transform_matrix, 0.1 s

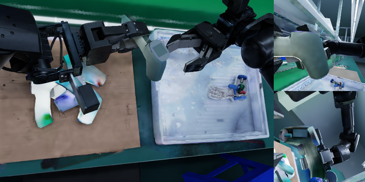R 331 -94 203, -46 89 -3, 79 39 -47, 61. L 369 8 224, 25 -97 4, -11 -7 -99, 42. Camera 154 201 697, 18 -35 -92, -7 -94 34
right matrix: 0.407 0.791 -0.457 0.331 0.243 0.389 0.889 -0.094 0.881 -0.473 -0.034 0.203; gripper: 0.061
left matrix: -0.961 -0.112 0.252 0.369 -0.246 -0.067 -0.967 0.008 0.126 -0.991 0.037 0.224; gripper: 0.042

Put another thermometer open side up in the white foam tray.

right matrix: 0.407 0.792 -0.456 0.331 0.243 0.387 0.889 -0.094 0.881 -0.473 -0.035 0.204; gripper: 0.062
left matrix: -0.964 -0.102 0.244 0.372 -0.238 -0.064 -0.969 0.006 0.115 -0.993 0.037 0.225; gripper: 0.000
